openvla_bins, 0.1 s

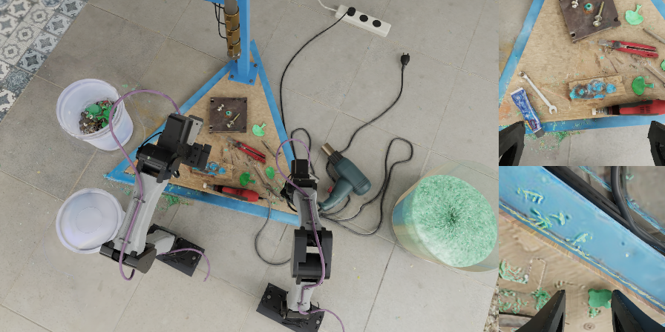R 166 115 1286, 4 20 98, 78 61 -16, 32. L -171 -56 1022, 13 -18 98, 94 32 -6, 89. Camera 1291, 0 -26 -97

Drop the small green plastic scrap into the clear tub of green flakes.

128 128 128 128 128 128 89 128 128 128 128 128 128 255
